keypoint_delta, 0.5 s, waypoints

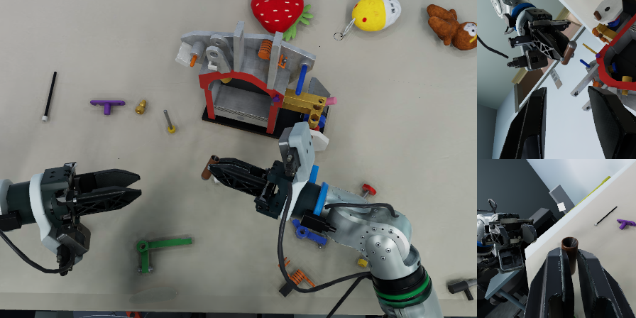R -25 482 175, -93 0 38, 31 59 75, 12. L -131 468 146, 97 12 22, -24 62 74, 32. Camera 663, 0 93 36, 100 0 0

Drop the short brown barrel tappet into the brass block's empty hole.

R552499503536558568542535548 L505512514507506485497456507
